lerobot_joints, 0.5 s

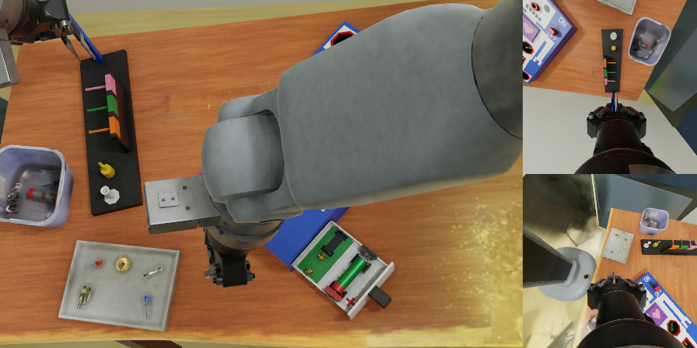R joints 33 74 -108 103 66 -19 -16, 344 26 62, -7 37 -93, 97 24 3, 8. L joints -38 -57 109 -86 20 -8 43, 625 233 131, 40 10 -91, -24 97 0, 16. Camera 152 -199 850, 36 21 -91, 8 -98 -19
{"right_j1.pos": 32.8, "right_j2.pos": 73.5, "right_j3.pos": -108.4, "right_j4.pos": 102.5, "right_j5.pos": 65.6, "right_j6.pos": -19.0, "right_j7.pos": -16.0, "right_grip.pos": 8, "left_j1.pos": -37.8, "left_j2.pos": -57.1, "left_j3.pos": 109.0, "left_j4.pos": -85.6, "left_j5.pos": 20.3, "left_j6.pos": -7.9, "left_j7.pos": 42.9, "left_grip.pos": 16}

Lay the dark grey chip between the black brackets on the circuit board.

{"right_j1.pos": 36.3, "right_j2.pos": 68.3, "right_j3.pos": -114.1, "right_j4.pos": 95.7, "right_j5.pos": 44.6, "right_j6.pos": 1.3, "right_j7.pos": -33.0, "right_grip.pos": 5, "left_j1.pos": -37.8, "left_j2.pos": -57.1, "left_j3.pos": 109.0, "left_j4.pos": -85.6, "left_j5.pos": 20.3, "left_j6.pos": -7.9, "left_j7.pos": 42.9, "left_grip.pos": 16}
